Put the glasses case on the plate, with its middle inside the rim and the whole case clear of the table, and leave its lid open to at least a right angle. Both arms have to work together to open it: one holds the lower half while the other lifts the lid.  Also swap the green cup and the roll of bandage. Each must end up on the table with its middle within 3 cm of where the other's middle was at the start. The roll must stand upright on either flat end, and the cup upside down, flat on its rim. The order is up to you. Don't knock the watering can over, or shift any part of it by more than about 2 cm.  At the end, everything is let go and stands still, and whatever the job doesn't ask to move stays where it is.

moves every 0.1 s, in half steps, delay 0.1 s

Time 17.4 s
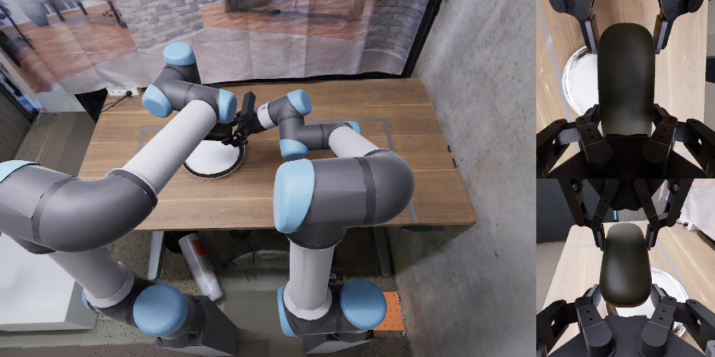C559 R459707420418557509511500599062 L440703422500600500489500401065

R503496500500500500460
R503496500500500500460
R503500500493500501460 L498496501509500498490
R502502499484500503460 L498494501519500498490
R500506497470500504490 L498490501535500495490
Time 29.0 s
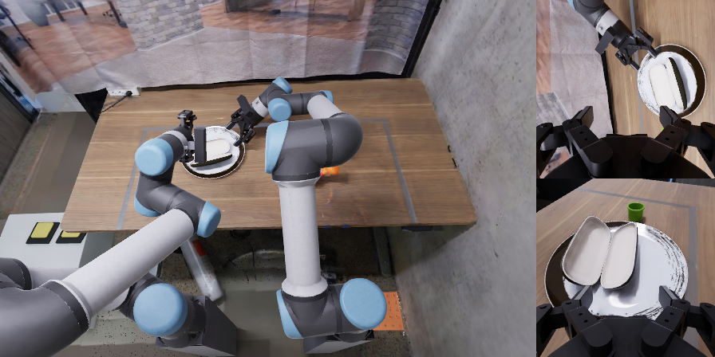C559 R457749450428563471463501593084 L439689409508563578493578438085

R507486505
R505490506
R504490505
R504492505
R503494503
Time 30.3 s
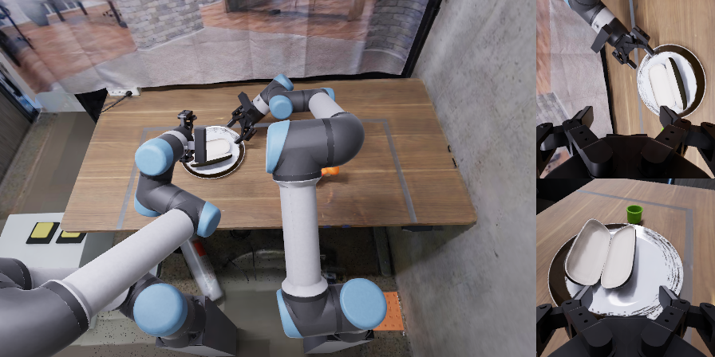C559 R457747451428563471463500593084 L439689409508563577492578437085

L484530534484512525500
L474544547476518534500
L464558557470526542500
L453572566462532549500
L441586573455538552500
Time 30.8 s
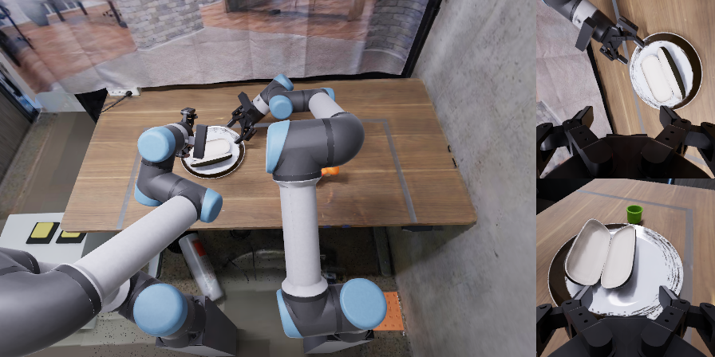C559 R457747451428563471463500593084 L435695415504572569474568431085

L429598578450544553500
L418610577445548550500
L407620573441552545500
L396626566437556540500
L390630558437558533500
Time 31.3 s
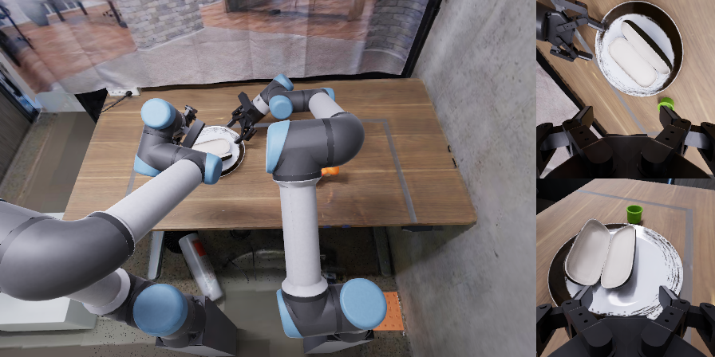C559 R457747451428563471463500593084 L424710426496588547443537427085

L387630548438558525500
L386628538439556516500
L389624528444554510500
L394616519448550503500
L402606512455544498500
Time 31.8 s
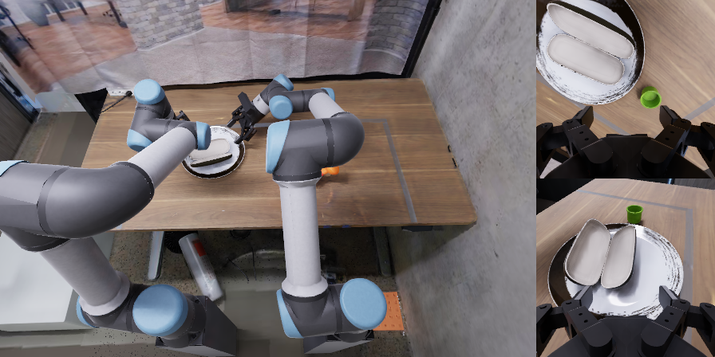C559 R457747451428563471463500593084 L407728432495598519420508440085

L414592505461538496500
L430576502469530494500
L449558500477522493500
L469538499485514494500
L482524499490508498500
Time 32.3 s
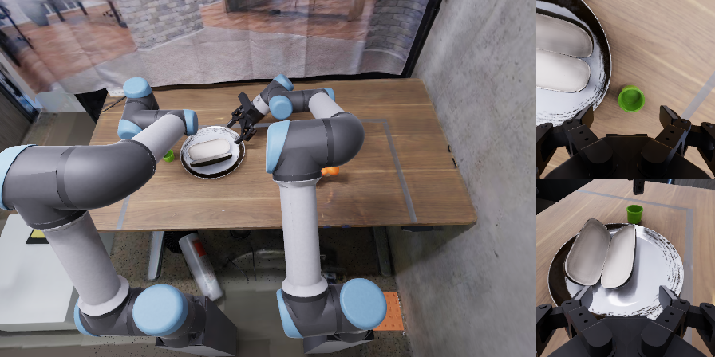C559 R457747451428563471463501593084 L396740433499600502411500454085

L492516499496504498500
L494510499
L497508500
L498506501
L500506500
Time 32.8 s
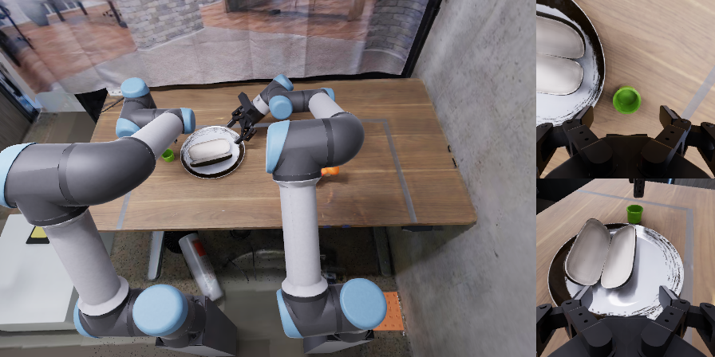C559 R457747451428563471463501593084 L395741433500600500410500456085

L500504500
hold
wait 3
L498532501
L498590504
L497618503
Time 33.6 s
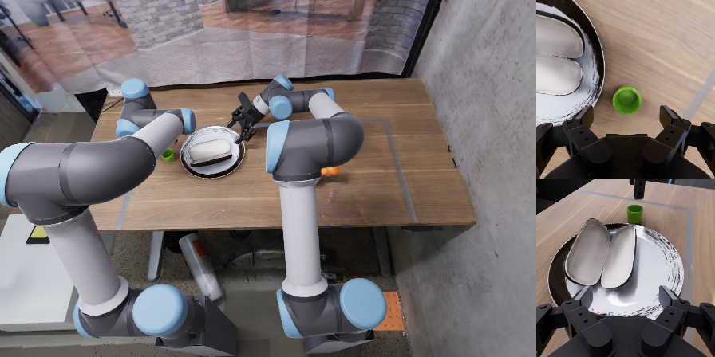C559 R457747451428563471463501593084 L395743433500600501410500456085

L497604500
L499576498
L499544498
L499522498
L499512498
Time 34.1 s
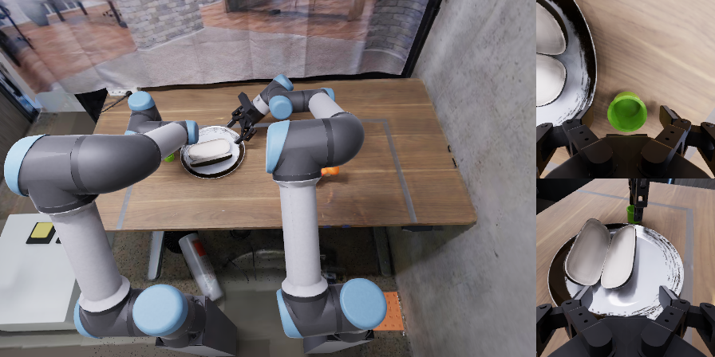C559 R457747451428563471463501593084 L395756434500600501410501456085

L500506497
L500504497
hold
hold
hold
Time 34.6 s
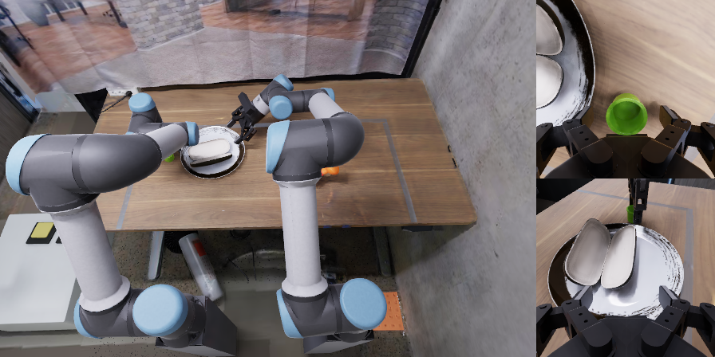C559 R457747451428563471463501593084 L395757433500600500410500456085

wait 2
L500498500500500500460
L500498500500500500460
L500498500500500500460
hold
L500498500500500500460
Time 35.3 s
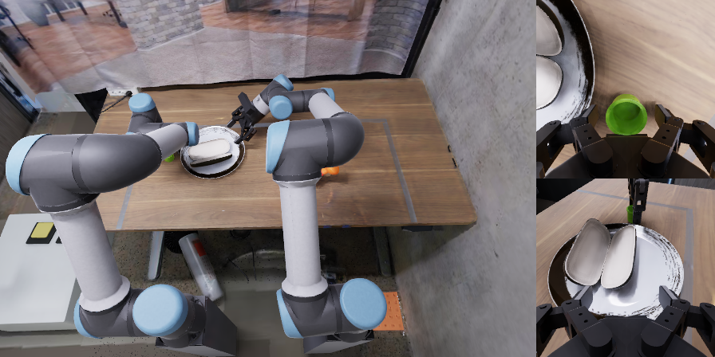C559 R457747451428563471463501593084 L395757433500600500410500456060

L500498500500500500460
L498498501500500500460
L500498503500500500460
L500498503500500500460
L500496503500500500460
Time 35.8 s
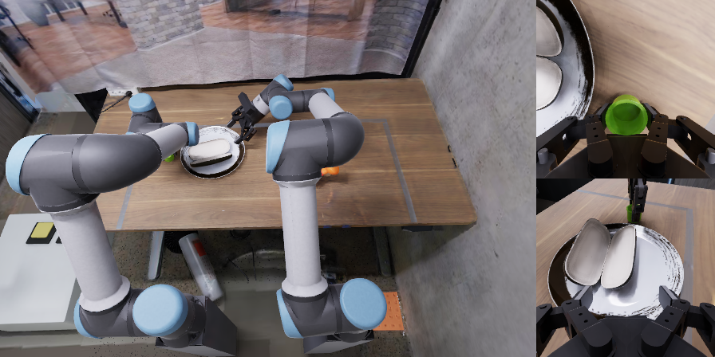C559 R457747451428563471463501593084 L395757433500600500410500456042

L500498503500500500460
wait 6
L499500498
L499498498
hold
L502496499
L502484499
L500472500
L500460500
L501452502
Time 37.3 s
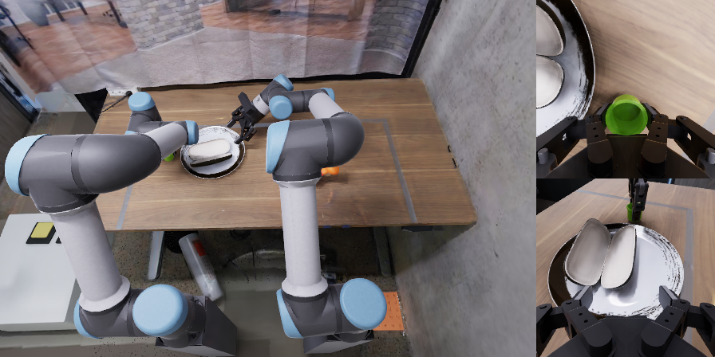C559 R457747451428563471463501593084 L395755433500600499410500456042

L501458502
L501468502
L501478502
L501486502
L501490502
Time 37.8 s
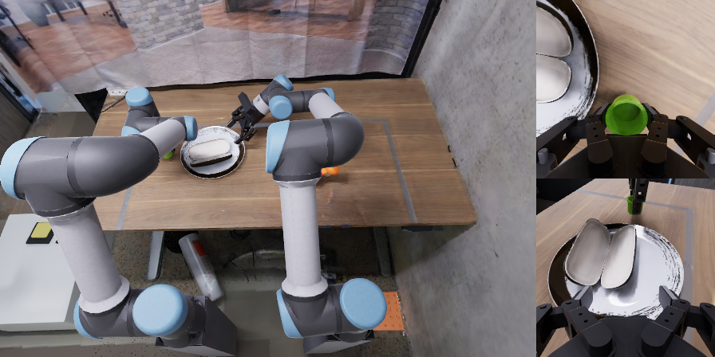C559 R457747451428563471463501593084 L395750433500600499410500456042

L501494502
hold
hold
hold
hold
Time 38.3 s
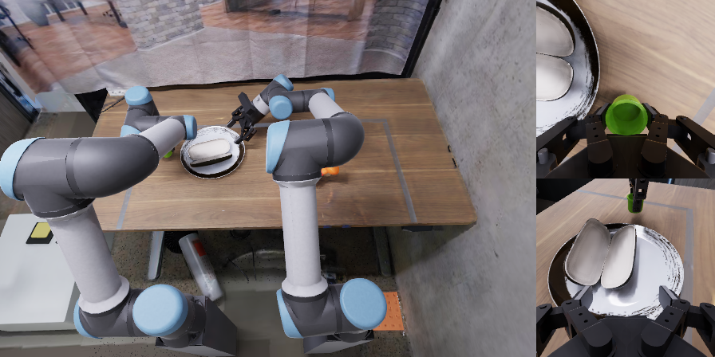C559 R457747451428563471463501593084 L395749434500600500410500455042

hold
L500502497
L498504491496500498490
L495506481491500495490
L491508466484500493490
L487510452477500488490
L484512439471500483490
L481510425464500478490
L480508411457498473490
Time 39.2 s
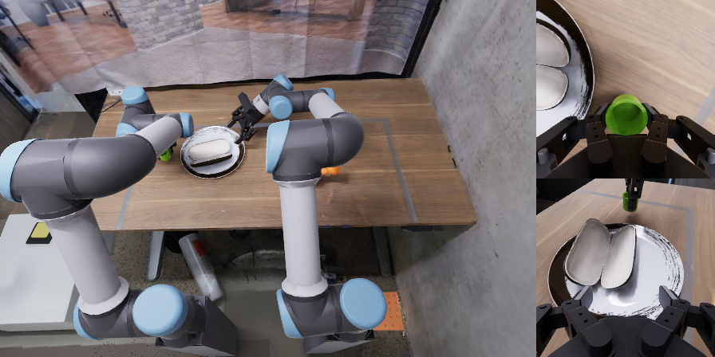C559 R457747451428563471463501593084 L393750428506599490410501456042

L481500400454498468490
L481492390449494462490
L484480382446492459490
L486466378444488453490
L489452375443486448490
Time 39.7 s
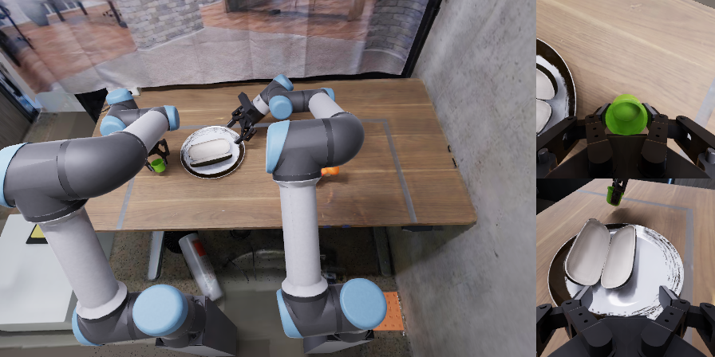C559 R457747451428563471463501593084 L391748412524591466412506453042

L492436375445482444490
L496420380445476441490
L498404386445472439490
L501388396447466437490
L500376408449462436490
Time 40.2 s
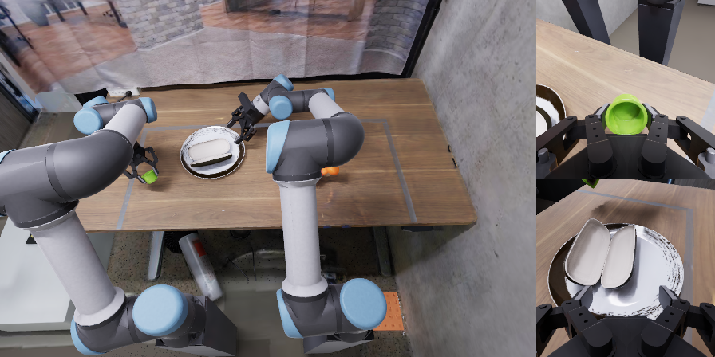C559 R457747451428563471463501593084 L390736394552567447421515441042

L498364422450458435490
L495356437451454436490
L490352452455450438490
L484348467458448441490
L479350481460446445490
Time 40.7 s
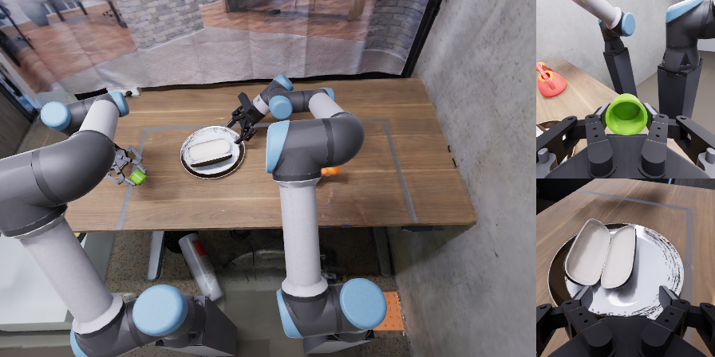C559 R457747451428563471463501593084 L390715383581532450443521421042

L472354491461446449490
L466360502464446452490
L462368510465446456490
L457380517467448460490
L454390519470450465490
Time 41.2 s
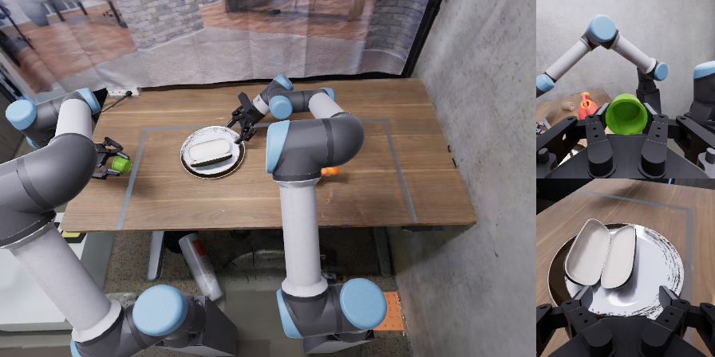C559 R457747451428563471463501593084 L386692383596502472472515405042

L452404523472454469490
L452416523476458473490
L455430521477464478490
L458444518481470482490
L466458515484476487490
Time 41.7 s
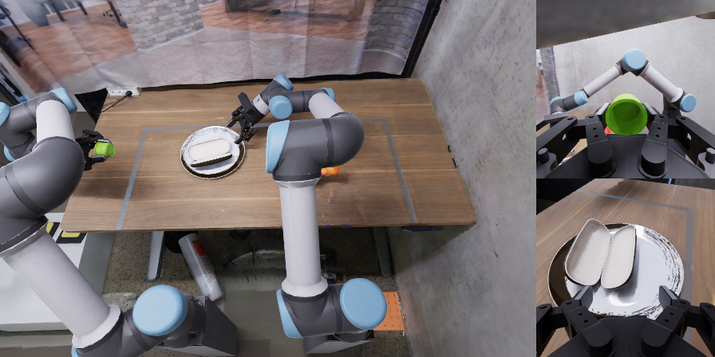C559 R457747451428563471463501593084 L379678386599485494495505400042

L473474511488482489490
L481486508492488493490
L488494504496492495490
L493500503497496497490
L494504502
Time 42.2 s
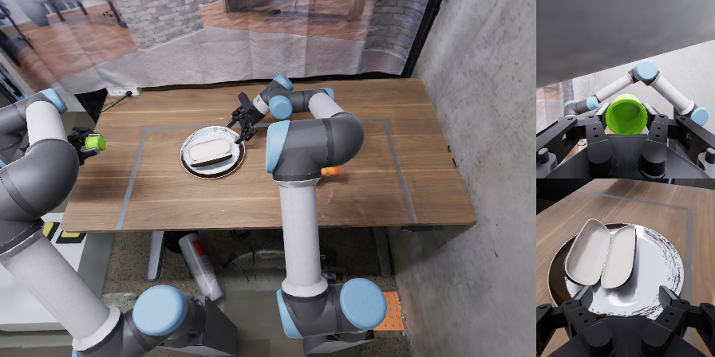C559 R457747451428563471463501593084 L377674387598482502502500400042

L496506501
L496506501
L498504501
hold
hold
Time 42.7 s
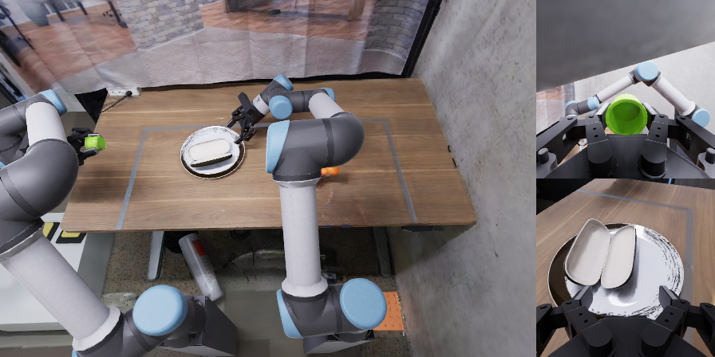C559 R457747451428563471463501593084 L376675387598481502503500400042

hold
R512500506
R545502515503496497500
R597504527507492492500
R658506540510484487500
R721504545513476482500
R780498541514468479500
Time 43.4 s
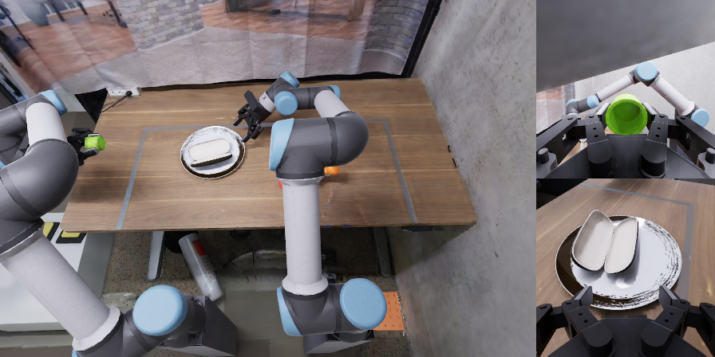C559 R470748454432567470459499591084 L376675387598481503503500400042

R732496529509474482500
R764486516507468484500
R792474496504462486500
R737476491502468490500
R769464473499462493500
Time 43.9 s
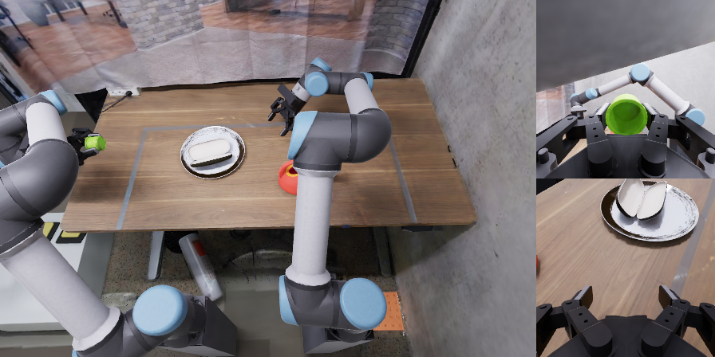C559 R510746457444574463444499583084 L376675387598481503503500400042

R785452455497458497500
R729460459496466498500
R742450443496462501500
R741444432494462505500
R736438423492462506500
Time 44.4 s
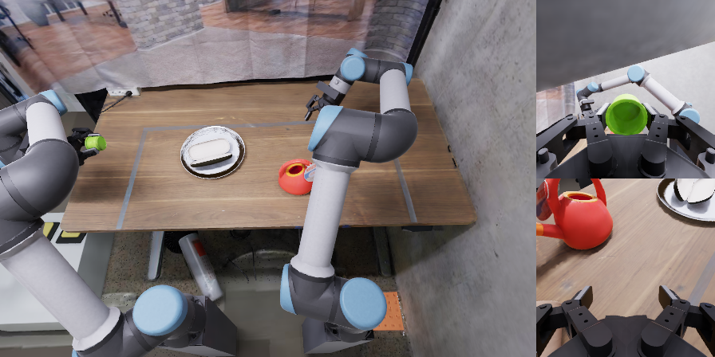C559 R547739451453574452429501570084 L376675387598481502502500400042

R713440423492464509500
R665450437492472509500
R610466455495482507500
R565480473497490505500
R536492487
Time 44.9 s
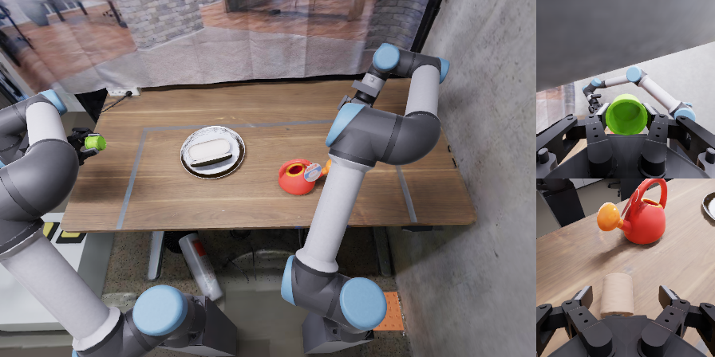C559 R572731442459571443419500559084 L376675387598481502502500400042

R518498493
R510500497
R506502498
R504502499
hold
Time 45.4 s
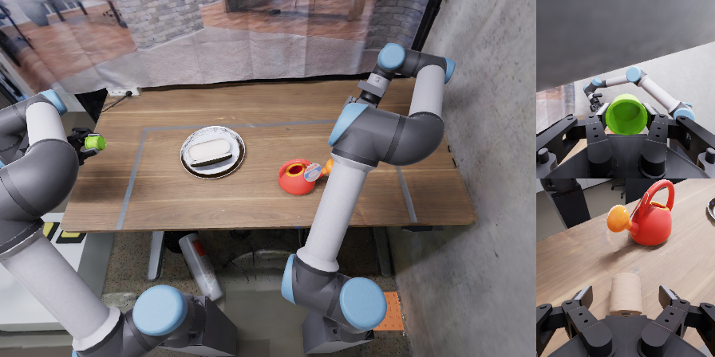C559 R575731441459570442419500558084 L376675387598481502502500400042

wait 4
R497532500
R492604493
R485674484
R480692478
R481654479
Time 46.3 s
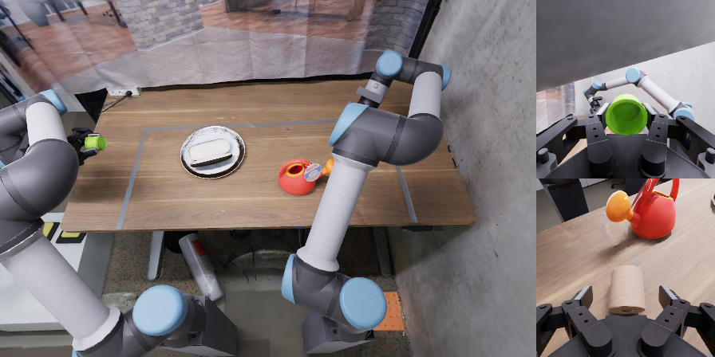C559 R574744440459570442419500558084 L376675387598481502502500400042

R483604483
R488558489
R491530492
R492514496
R493508498
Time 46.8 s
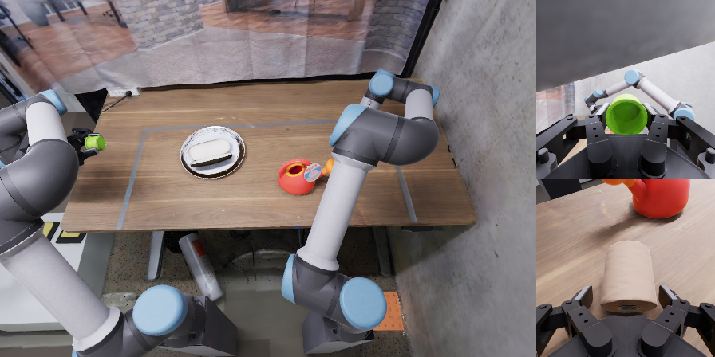C559 R573756438459570442419500558084 L376675387598481502502500400042

R494504499
R496502498
R497500500
hold
hold
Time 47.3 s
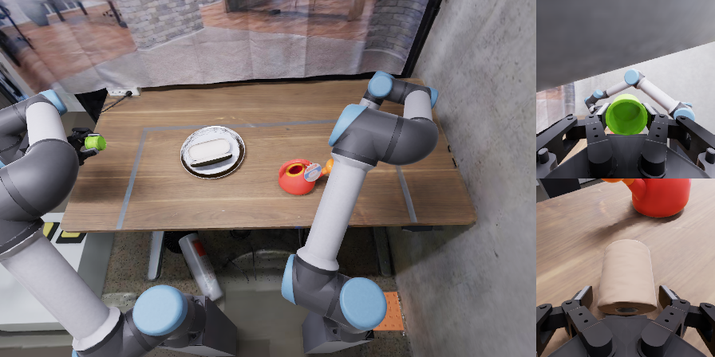C559 R572757438459570442419500558084 L376675387598481502502500400042

hold
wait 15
R500498500500500500460
R500498500500500500460
R500498500500500500460
hold
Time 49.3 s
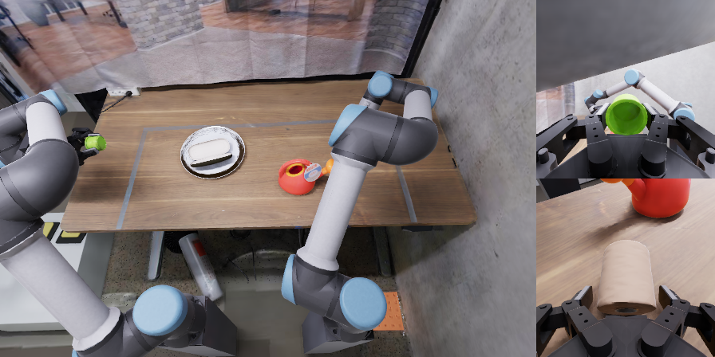C559 R572757438458570442419500558074 L376675387598481502502500400042

R500498500500500500460
R500498500500500500460
R501500502500500500460
R501500502500500500460
R501500502500500500460
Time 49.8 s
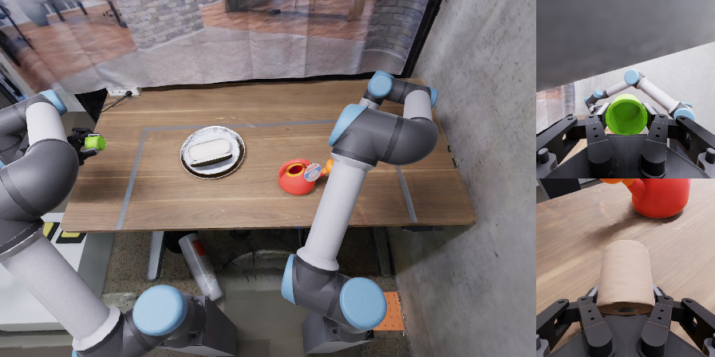C559 R572757438459570442419500558057 L376675387598481502502500400042

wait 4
R500502497
hold
hold
R499500498
hold
hold
R499486498
R499474498
R500462500
R500454500
R500458503
R501468504
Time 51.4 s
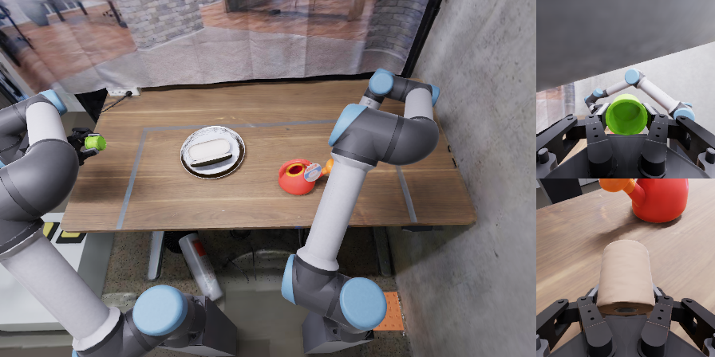C559 R572753438458570442419500558057 L376675387598481502502500400042

R501478504
R501484504
R501488504
R501490504
R501492504
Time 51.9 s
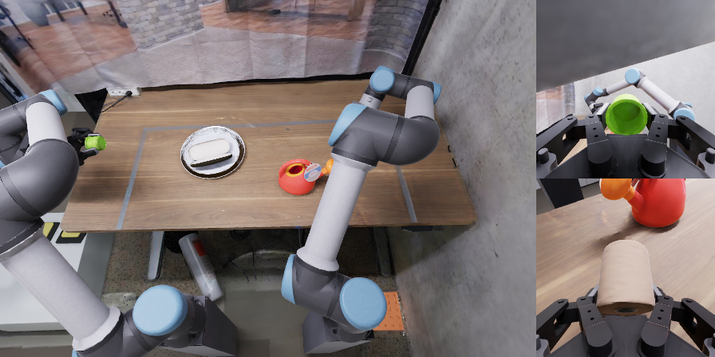C559 R572751438458570442419500558057 L376675387598481502502500400042

R501494502
hold
hold
hold
hold
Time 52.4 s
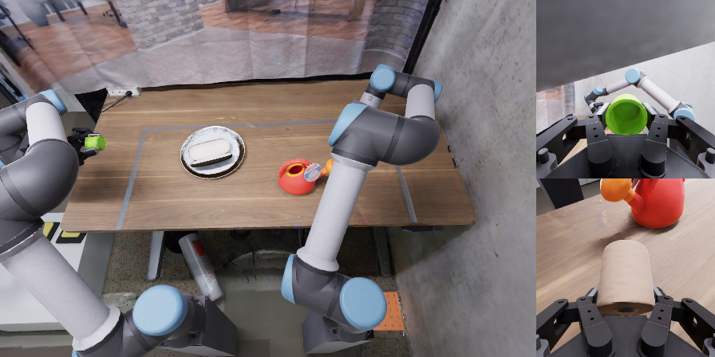C559 R572750438459570442419500558057 L376675387598481502502500400042

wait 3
R483500511506494498490
R437490546522482495490
R365472594545464492490
R273444639571442489490
R298446622563450493490
R226416638580436494490
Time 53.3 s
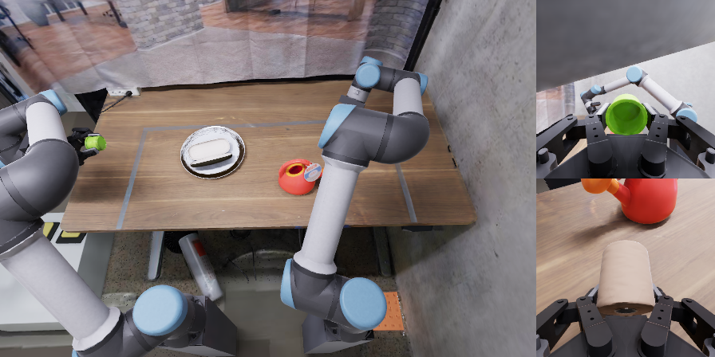C559 R556747450470582452410493544057 L376675387598481502502500400042

R285430599562450497490
R214396604576438498490
R274416574558452499490
R209382573572440503490
R273406550555452504490
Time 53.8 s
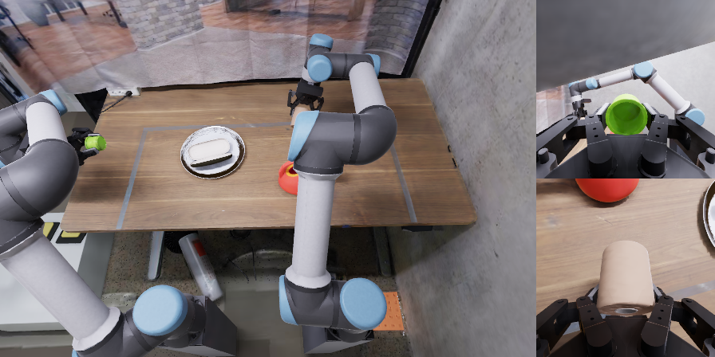C559 R520734466482596477402484513057 L376675387598481502502500400042

R227378538565444507490
R291406522548458505490
R277394510551456505490
R308406501542464507490
R357430497531472506490
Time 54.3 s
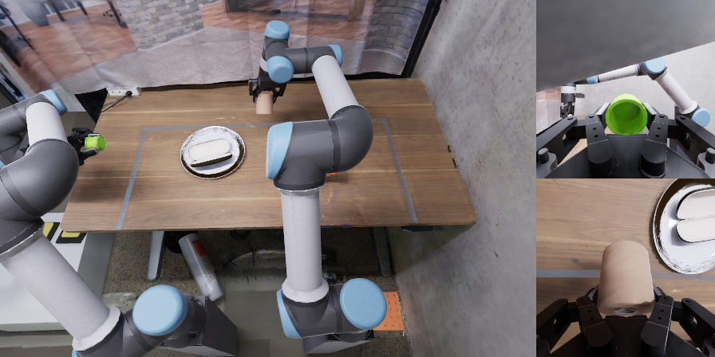C559 R485719471482598500403482483057 L376675387598481502502500400042

R405452497521482504490
R445474496511490501490
R472486497506494501490
R485494497
R490496498
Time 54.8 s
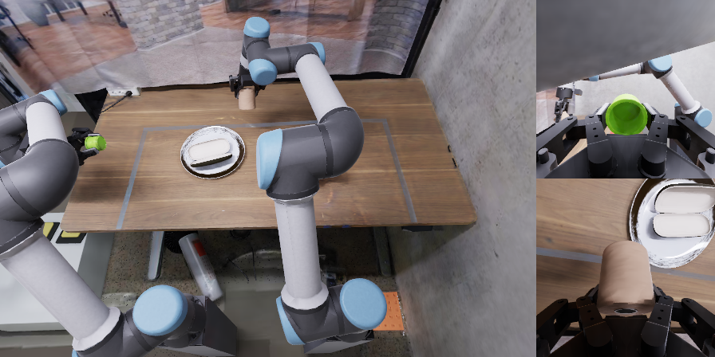C559 R474713470480598507405483475057 L376675387598481502502500400042

R494498499
hold
hold
hold
hold
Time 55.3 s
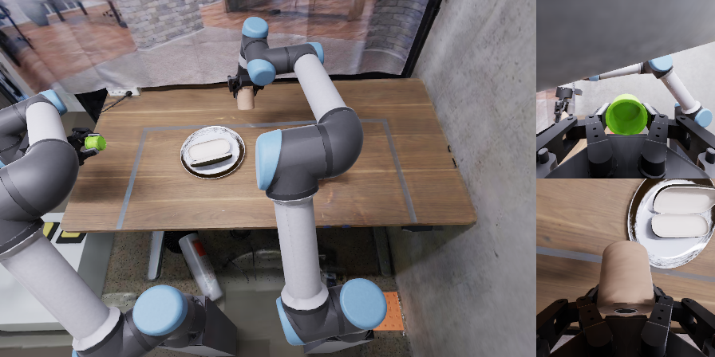C559 R473713470480598508405483474057 L376675387598481502502500400042

R496502501
R476510502504496502490
R450522502510492502490
R414536502518484503490
R379552497525478506490
R346564488532472508490
R319574476539466510490
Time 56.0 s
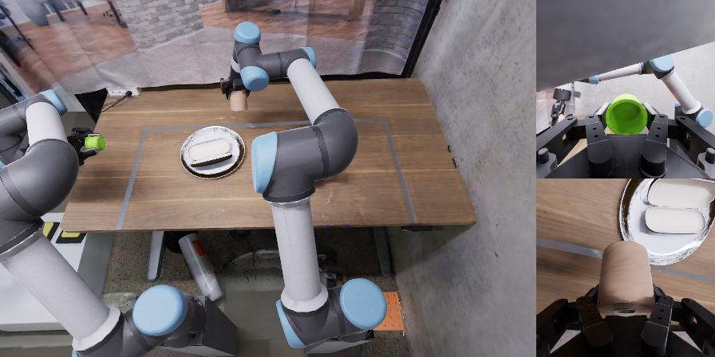C559 R462716471477596515408484466057 L376675387598481502502500400042

R297578461543462512490
R281580442544458513490
R274578423545456515490
R274574405547456516490
R280568390547456516490
